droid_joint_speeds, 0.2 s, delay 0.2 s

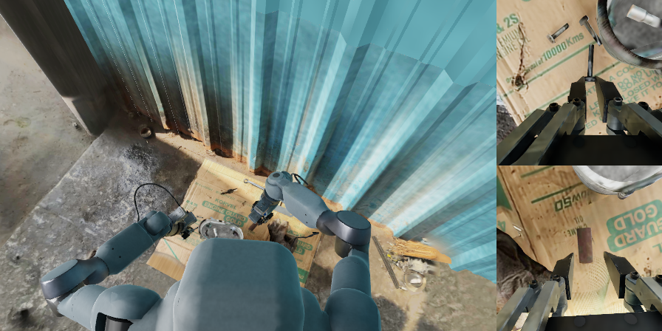R joints -11 76 -58 48 -19 20 -57, 451 -26 66, -15 23 -96, 59 80 10, 36. L joints 45 -41 27 -78 -28 31 19, 398 247 44, 24 -27 -93, -74 -67 0, 12. Camera -16 -6 1479, 46 2 -89, 7 -100 1

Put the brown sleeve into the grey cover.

[0.00, 0.00, 0.00, 0.01, 0.00, 0.00, 0.00, 0.64, -0.03, 0.17, -0.07, -0.23, -0.08, 0.14, 0.05, 1.00]
